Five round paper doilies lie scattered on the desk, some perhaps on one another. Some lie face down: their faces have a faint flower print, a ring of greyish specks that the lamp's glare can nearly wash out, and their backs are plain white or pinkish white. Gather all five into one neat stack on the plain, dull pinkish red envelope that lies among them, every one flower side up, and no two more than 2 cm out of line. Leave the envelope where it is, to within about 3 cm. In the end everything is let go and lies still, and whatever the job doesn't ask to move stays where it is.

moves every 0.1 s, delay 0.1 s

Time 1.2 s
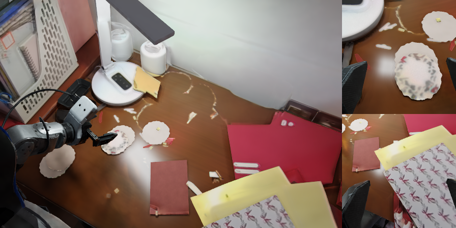C554 R533644283507556582599503489083e500638222 L461677365557561555569500428082e406658312

L503512483497503504500e497500498
L501505491e498500499
L500501497
hold
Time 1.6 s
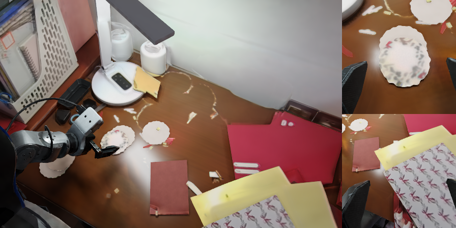C554 R533644283507556582599503489083e500638222 L462681360556566551567500426082e405658311

hold
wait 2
L501505501
L501510502
L502519504499499500500
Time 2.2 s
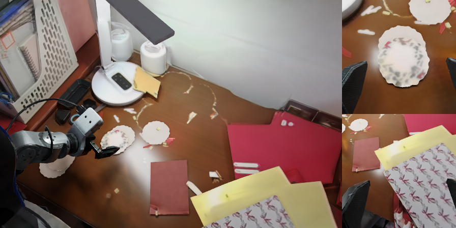C554 R533644283507556583599503489083e500638222 L462681360556566550567500426082e405658311

L502524506
L502526506
L503525504
L502518502
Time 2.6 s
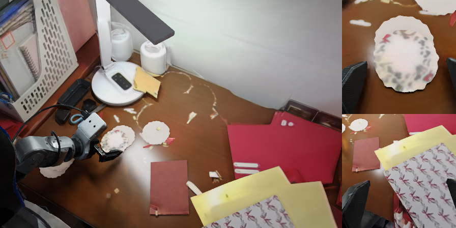C554 R533644283507556583599503489083e500638222 L463689361556566550568499426082e404659310

L501512501
L498510498
L497510497498500502500
L497510496498500503471
